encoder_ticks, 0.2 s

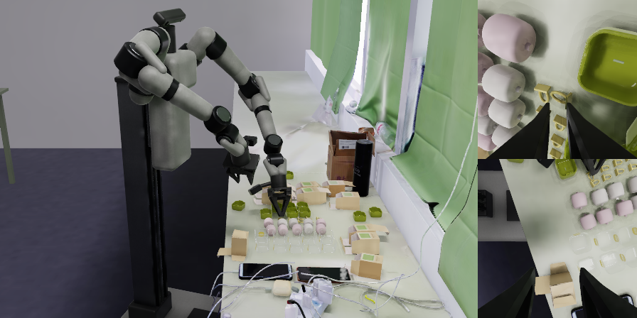R joints -73 74 -92 -110 24 8 -45, 378 -205 213, 0 42 -91, 100 0 0, 40. L joints -41 25 -79 -79 -45 -3 -32, 455 -25 27, 20 -37 -91, -44 79 -42, 15. Torso joints 689. Base. Camera 848 -1666 844, -30 89 -34, 95 32 0
1222,2885,1004,801,2316,2135,1534,40,1582,2328,1146,1147,1533,2019,1679,15,689,0,0,2048

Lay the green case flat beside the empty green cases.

1222,2885,1004,801,2316,2135,1534,39,1574,2346,1140,1113,1537,2020,1679,16,689,0,0,2048
